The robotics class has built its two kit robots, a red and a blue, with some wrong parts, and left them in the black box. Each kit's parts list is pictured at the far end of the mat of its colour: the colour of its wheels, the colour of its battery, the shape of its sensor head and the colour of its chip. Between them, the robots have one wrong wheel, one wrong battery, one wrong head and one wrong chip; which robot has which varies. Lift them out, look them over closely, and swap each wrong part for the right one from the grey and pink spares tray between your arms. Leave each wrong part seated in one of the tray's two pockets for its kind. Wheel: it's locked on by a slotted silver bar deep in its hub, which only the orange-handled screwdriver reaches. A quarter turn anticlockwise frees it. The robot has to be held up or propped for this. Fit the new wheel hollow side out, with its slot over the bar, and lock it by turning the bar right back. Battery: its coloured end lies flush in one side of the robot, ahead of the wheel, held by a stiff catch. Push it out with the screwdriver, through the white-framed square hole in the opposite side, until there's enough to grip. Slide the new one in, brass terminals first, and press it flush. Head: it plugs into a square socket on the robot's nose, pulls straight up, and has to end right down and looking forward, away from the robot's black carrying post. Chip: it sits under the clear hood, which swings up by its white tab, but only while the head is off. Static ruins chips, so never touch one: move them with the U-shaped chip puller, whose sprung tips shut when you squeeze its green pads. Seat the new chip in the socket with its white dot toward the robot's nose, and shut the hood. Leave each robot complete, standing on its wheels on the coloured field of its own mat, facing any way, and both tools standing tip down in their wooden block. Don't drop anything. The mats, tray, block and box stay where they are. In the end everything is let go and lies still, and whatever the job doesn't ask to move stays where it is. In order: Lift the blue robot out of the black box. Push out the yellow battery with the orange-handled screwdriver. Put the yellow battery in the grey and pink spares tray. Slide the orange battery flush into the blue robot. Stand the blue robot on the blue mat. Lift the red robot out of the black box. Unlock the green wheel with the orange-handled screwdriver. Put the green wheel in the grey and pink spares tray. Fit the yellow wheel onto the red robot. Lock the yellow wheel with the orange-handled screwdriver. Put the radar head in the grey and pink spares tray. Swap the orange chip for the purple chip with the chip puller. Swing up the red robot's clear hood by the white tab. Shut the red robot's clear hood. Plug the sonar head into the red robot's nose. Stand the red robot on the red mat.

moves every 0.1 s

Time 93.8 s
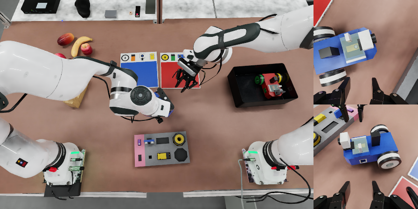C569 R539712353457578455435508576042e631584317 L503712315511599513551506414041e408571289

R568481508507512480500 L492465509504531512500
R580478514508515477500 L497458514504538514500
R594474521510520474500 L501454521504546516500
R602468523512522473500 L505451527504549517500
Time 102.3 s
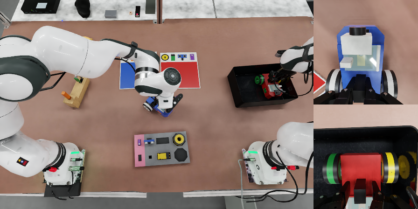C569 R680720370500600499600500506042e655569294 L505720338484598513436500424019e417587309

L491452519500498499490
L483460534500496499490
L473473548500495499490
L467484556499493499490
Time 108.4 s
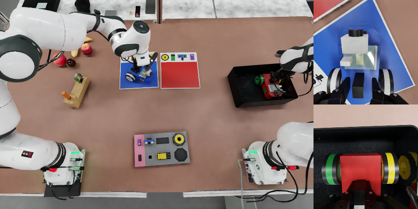C569 R680720369500600499600500506019e655568293 L474716390483598509454500411042e403590320

R500455501 L504462498501498501500
R501442504 L503460497501497501500
R501433506 L493456494502485499500
R500430506 L484453492504473497500
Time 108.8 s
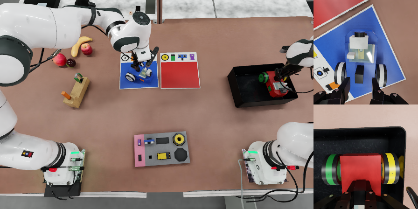C569 R681709368501600497600499506019e651566285 L475704388483598508461501408042e402584314

R499430506503500501490 L471454489506459496500
R497432506503499501490 L460455484507451496500
R489435506503499503490 L452463479508447496500
R481437505503499505490 L446471476508446496500
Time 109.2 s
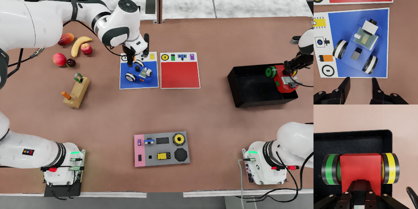C569 R680692367501600496600499504019e645563274 L466691384486599505507506400042e397575303

R461445503503498509490 L441482474508445496500
R444453500503498512490 L438491474508444495500
R431464498503498514490 L436496474508444496500
R425472496503498515490 L436497474508444496500
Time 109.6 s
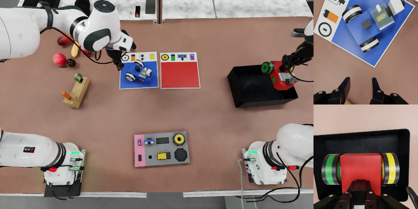C569 R665681366491599496599510503019e641562265 L448689375488599501559508420042e393567288

R423480494503498514490 L437496474508444496500
R423485492503499514490 L439495475508444496500
R423487491503499514490 L440494475508444497500
R422488491503500514490 L440493475507444497500
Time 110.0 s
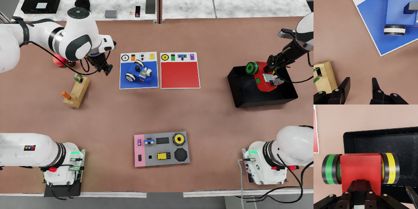C569 R643680363477597495597523505019e639562260 L430690367491600499593509465042e390563273

R422487491503501514490 L441493476507444497500
R422487491503502514490 L441492476506444497500
R422486491503502514490 L440492476506444498500
R423486491503503514490 L440492476506444498500
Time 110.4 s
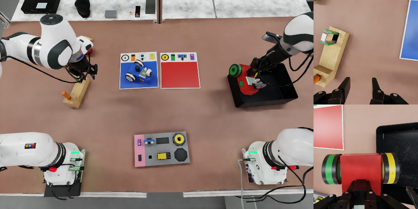C569 R623680359465594494594535505019e639563257 L414690359493600497599507514042e390562260

R423486492504503514490 L441492476505444498500
R423487494504503513490 L442492476505444498500
R423487495504504513490 L443492477504444498500
R423487495503504514490 L444492476503445499500
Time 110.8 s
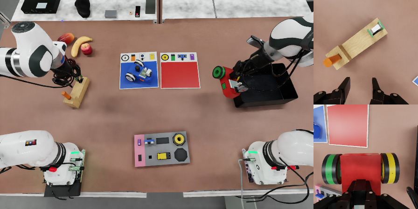C569 R600680355454588493588547504019e639563254 L396690351497600497575505565042e391564248

R423487495503504514490 L448492478502449499500
R423487496503504514490 L452492479502453499500
R422488497503503514490 L463498484502461499500
R421489498502503515490 L471504487501468499500
